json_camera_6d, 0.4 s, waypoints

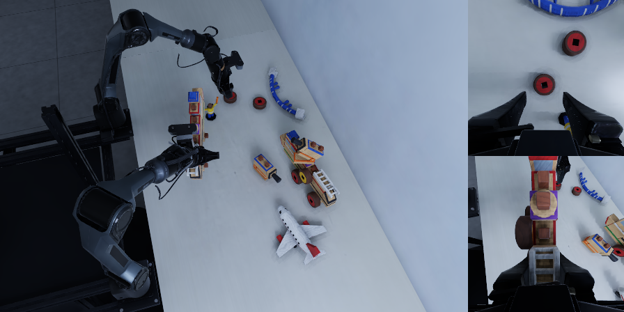R -116 -4 1179, 12 -5 99, 99 -3 -12, 31. L -30 -252 1453, 24 48 84, 34 77 -54, 68. Camera 1129, 0 -56 -83
{"right": {"position": [-0.116, -0.004, 1.179], "rotation": [-0.037, -0.998, -0.044, 0.992, -0.032, -0.124], "gripper": 0.031}, "left": {"position": [-0.030, -0.252, 1.453], "rotation": [0.909, -0.416, -0.018, 0.342, 0.771, -0.538], "gripper": 0.068}}

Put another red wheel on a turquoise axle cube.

{"right": {"position": [-0.116, -0.008, 1.177], "rotation": [-0.642, -0.759, 0.111, 0.739, -0.651, -0.173], "gripper": 0.018}, "left": {"position": [-0.024, -0.249, 1.464], "rotation": [0.915, -0.401, -0.038, 0.321, 0.784, -0.531], "gripper": 0.069}}
